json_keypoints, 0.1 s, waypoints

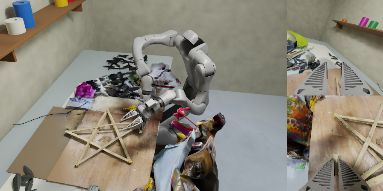R 456 242 69, 27 39 -88, 82 -57 0, 10. L 617 411 291, 95 26 -17, 31 -85 41, 43. Camera 887 1488 1247, -28 -78 -56, -94 34 0
{"right": {"points": [423.7, 196.0, 174.7, 444.0, 250.9, 68.9, 468.3, 233.9, 68.9]}, "left": {"points": [502.6, 379.2, 312.3, 626.4, 383.6, 304.5, 606.7, 437.7, 278.3]}}

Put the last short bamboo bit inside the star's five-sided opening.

{"right": {"points": [423.6, 196.6, 175.5, 446.4, 248.9, 69.4, 465.1, 235.6, 69.3]}, "left": {"points": [502.4, 379.0, 311.8, 626.3, 383.1, 304.3, 606.2, 438.0, 277.6]}}
